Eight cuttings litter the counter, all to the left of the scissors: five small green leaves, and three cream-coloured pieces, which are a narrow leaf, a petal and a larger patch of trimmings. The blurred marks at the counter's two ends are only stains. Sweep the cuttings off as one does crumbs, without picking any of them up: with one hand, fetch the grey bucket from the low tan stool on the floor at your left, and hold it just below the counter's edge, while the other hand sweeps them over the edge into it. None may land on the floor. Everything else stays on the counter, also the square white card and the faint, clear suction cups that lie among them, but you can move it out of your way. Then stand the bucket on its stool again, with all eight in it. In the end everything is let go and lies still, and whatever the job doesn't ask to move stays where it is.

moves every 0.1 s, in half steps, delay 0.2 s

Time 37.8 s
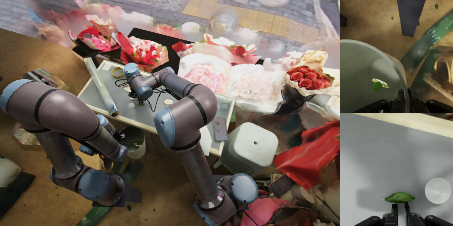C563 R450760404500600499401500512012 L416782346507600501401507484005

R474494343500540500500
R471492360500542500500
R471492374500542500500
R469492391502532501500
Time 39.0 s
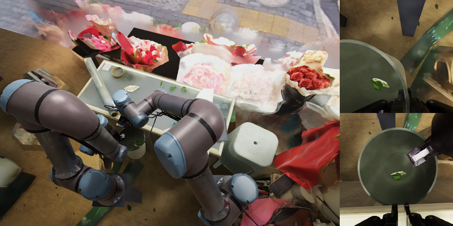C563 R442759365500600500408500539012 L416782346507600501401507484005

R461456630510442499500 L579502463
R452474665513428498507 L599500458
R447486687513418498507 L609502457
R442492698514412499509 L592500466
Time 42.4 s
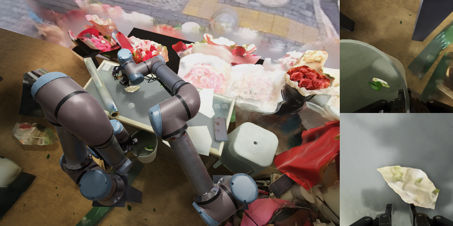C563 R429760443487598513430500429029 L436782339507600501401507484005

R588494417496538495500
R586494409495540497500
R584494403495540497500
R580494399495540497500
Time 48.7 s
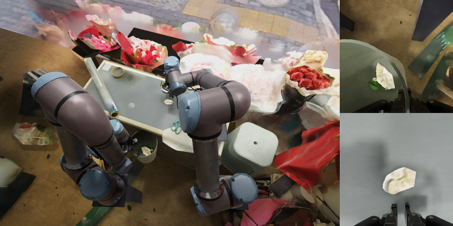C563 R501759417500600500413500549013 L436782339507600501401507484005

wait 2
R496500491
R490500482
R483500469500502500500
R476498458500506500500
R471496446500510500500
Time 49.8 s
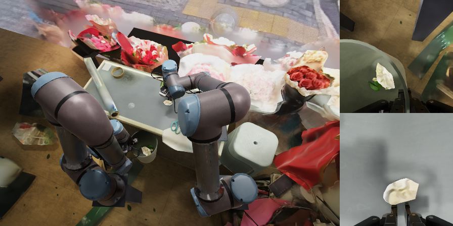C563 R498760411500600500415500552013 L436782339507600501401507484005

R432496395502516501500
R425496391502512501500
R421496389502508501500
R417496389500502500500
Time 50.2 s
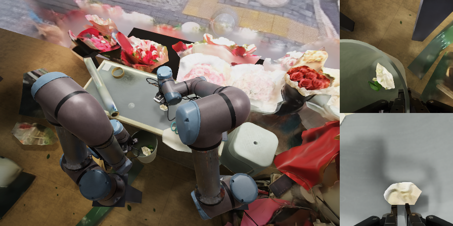C563 R491760400500600499419501558013 L436782339507600501401507484005

R417496389500498500500
R416494391500492500500
R416494391500486500500
R419494393500482500500
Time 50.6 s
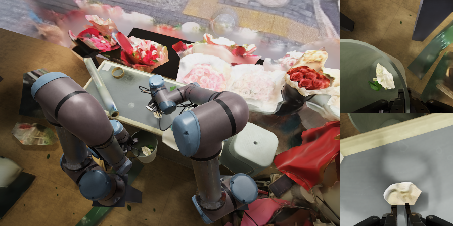C563 R480760385500600500419500559013 L436782339507600501401507484005

R421496394502478501500
R430496399502478501500
R435496404502480501500
R443496411500486500500
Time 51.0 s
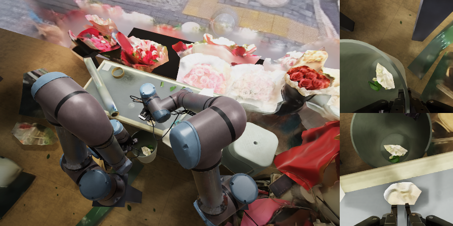C563 R471760374500600500416501554013 L436782339507600501401507484005

R450496415500492500500
R460496430
R469496442
R480486463
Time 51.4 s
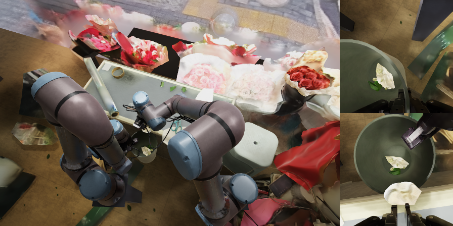C563 R464760363500600500412500548013 L436782339507600501401507484005

R489476480
R500456507500496500500
R511440529500492500500
R529444573502484501500
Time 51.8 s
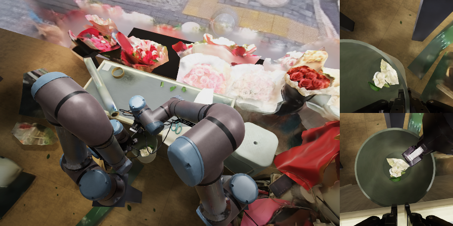C563 R462759358500600500412501548013 L436782339507600501401507484005

R547456611502476501500
R565470647502468501500
R577482673500464500500
R586492689500460500500
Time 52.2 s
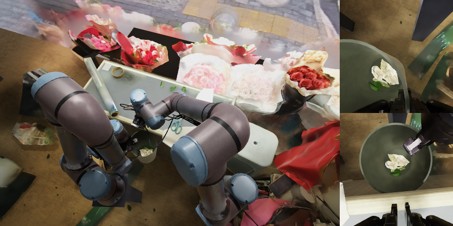C563 R465752367500600500409500541013 L436782339507600501401507484005

R590496699500458500500
R593498702500458500500
R593500705500458500500
R593500705500456500500
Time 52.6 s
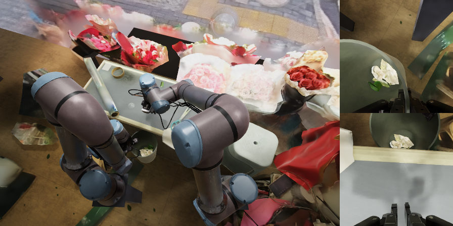C563 R475752390500600500403500525013 L436782339507600501401507484005

R595500706500456500500
R594500703500456500500
R594500701500458500500
R587502685500462500500
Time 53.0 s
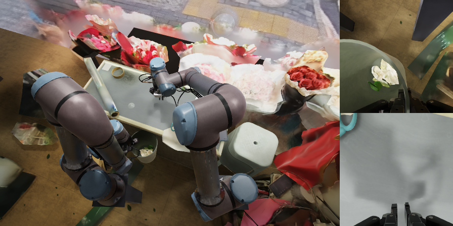C563 R485752411500600500400500509013 L436782339507600501401507484005

R578506671500464500500
R563526634500472500500
R547544602500478500500
R531548567500486500500
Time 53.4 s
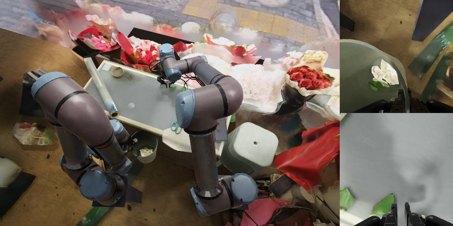C563 R497752437500600500400500491013 L436782339507600501401507484005

R518546541500492500500
R510534522
R505520512
R503510506
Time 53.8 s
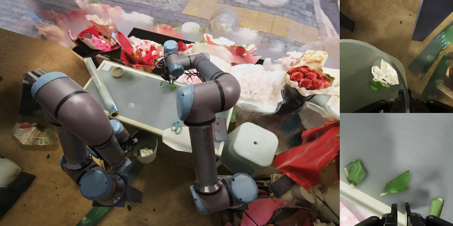C563 R500758444500600500401500485013 L436782339507600501401507484005

R501504503
hold
hold
hold
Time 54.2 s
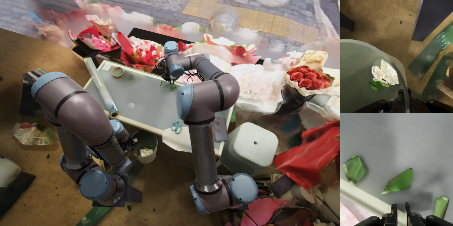C563 R500759445500600500401500485013 L436782339507600501401507484005

R501500491
R504500481
R508502467500504500500
R510498459500510500500
R513496454500520500500
R512496451500528500500
R513496445500538500500
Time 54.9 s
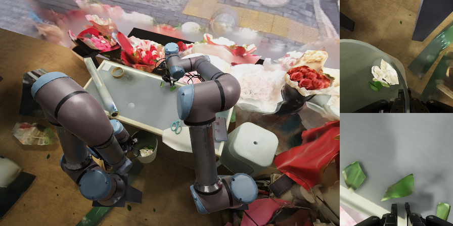C563 R501760442500600500401500487013 L436782339507600501401507484005

R513494443500544500500
R510494432500552500500
R507496425500556500500
R501496415500560500500
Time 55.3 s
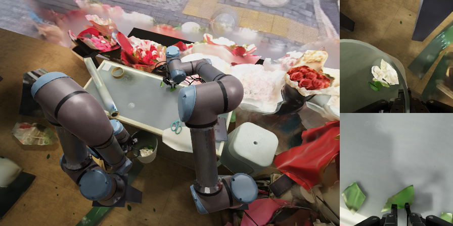C563 R503760436500600500400500501013 L436782339507600501401507484005

R494496406500562500500
R484496400500562500500
R475496395500560500500
R466496392502556501500
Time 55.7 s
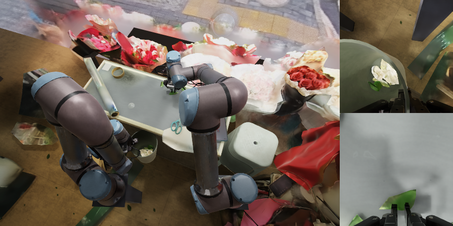C563 R503760426500600499403500525013 L436782339507600501401507484005

R459496388502552501500
R448496386502544501500
R440496384500538500500
R431496383500532500500
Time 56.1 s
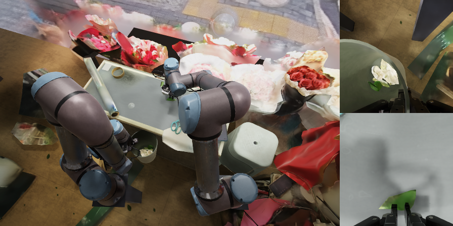C563 R500760414500600500412500547013 L436782339507600501401507484005

R426496385500526500500
R421496385500518500500
R418496387500512500500
R415496388500504500500
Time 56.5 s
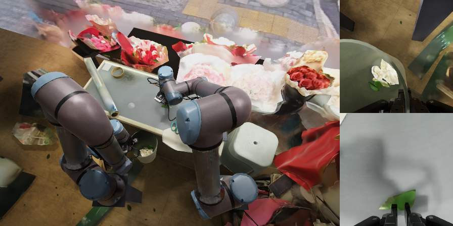C563 R492760400500600500420500559013 L436782339507600501401507484005

R412496388
R412496388500492500500
R412496388502488501500
R416496391502480501500
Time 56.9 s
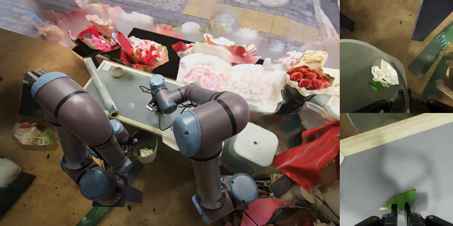C563 R482760387500600500421501562013 L436782339507600501401507484005

R418498394502474501500
R427498399500474500500
R433498405500474500500
R443496411500480500500
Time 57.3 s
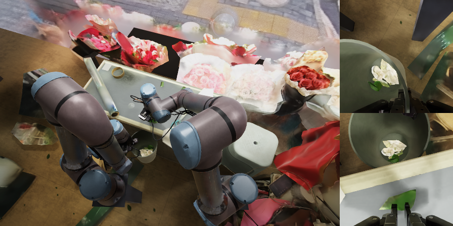C563 R472760374500600500417500556013 L436782339507600501401507484005

R448496414500486500500
R459496427500492500500
R467496441
R479496460
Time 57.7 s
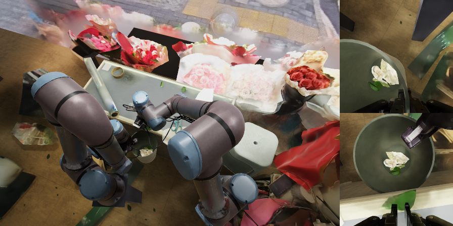C563 R464760363500600500412500548013 L436782339507600501401507484005

R487498474
R493498484
R496498491
R499496495
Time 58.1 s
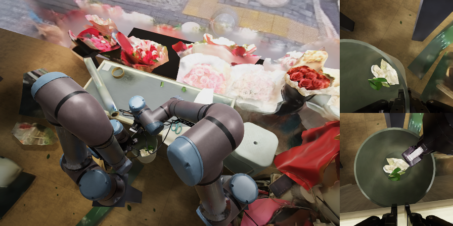C563 R461760358500600500412500547013 L436782339507600501401507484005

R499496497
hold
hold
hold
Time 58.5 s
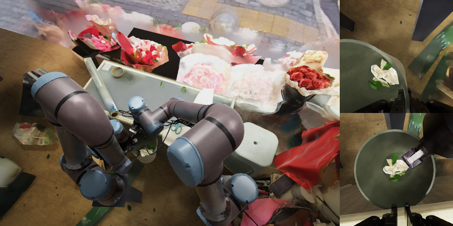C563 R461760357500600500412500547013 L436782339507600501401507484005

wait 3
R502490501
R502480504
R517460522499502502500
R531442539499504502500
R561448578499508502500
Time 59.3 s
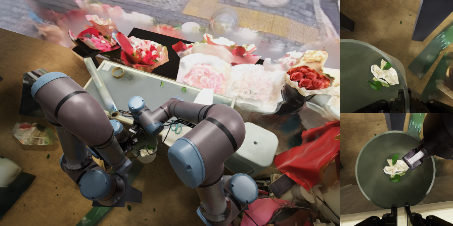C563 R461758357500600500412500547013 L436782339507600501401507484005

R587460609500510500500
R613476640500512500500
R633488661502514501500
R645494675502516501500
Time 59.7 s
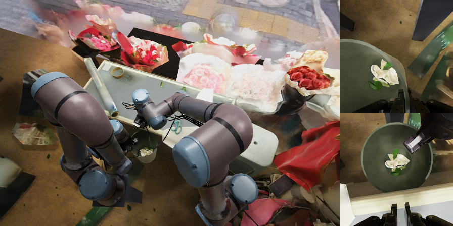C563 R469752366500600499414500550013 L436782339507600501401507484005

R653498682500516500500
R657502687500518500500
R659502688500518500500
R661502689500518500500
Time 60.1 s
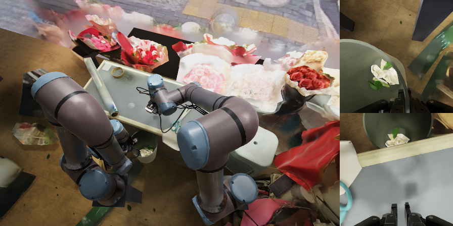C563 R484751385500600500417500555013 L436782339507600501401507484005

R661502689500516500500
R659504688500516500500
R660504686500516500500
R649506673500516500500
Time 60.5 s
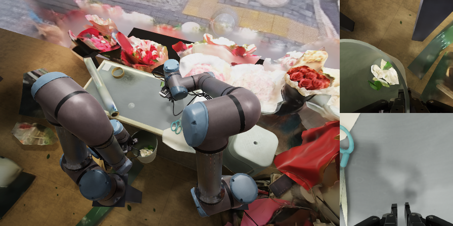C563 R503751407500600500421500561013 L436782339507600501401507484005

R639508662500514500500
R613528628500512500500
R588548600500510500500
R558554567498506499500
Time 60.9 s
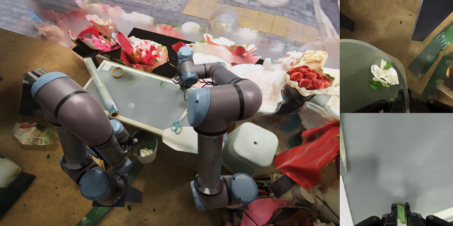C563 R520751429500600500425500566013 L436782339507600501401507484005

R536554542
R521540524
R511526513
R505516507
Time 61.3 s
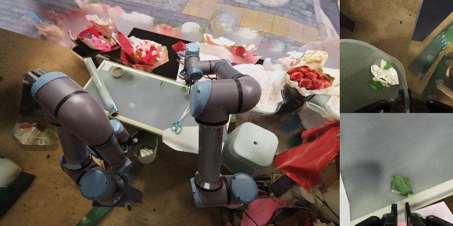C563 R529757438500600500427500568013 L436782339507600501401507484005

R502510504
R502506504
R503506502
R502504501
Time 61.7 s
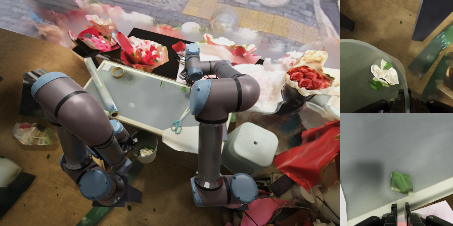C563 R529759439500600499427500569013 L436782339507600501401507484005

hold
hold
hold
hold
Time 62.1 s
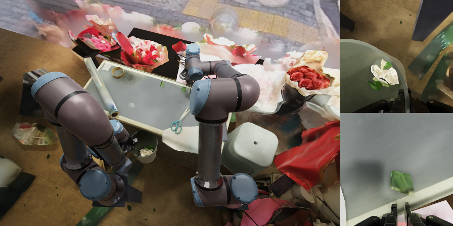C563 R530759439500600499427500569013 L436782339507600501401507484005

hold
R492500493
R485500486
R475500476
R465500465
R456496456
R450496447
R436496435502502501500
R428496425
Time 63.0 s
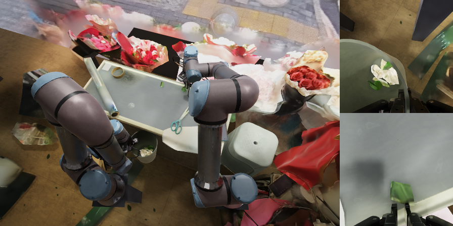C563 R526760435500600499427501569013 L436782339507600501401507484005

R418496415
R410494408
R406494403
R402494401500498500500
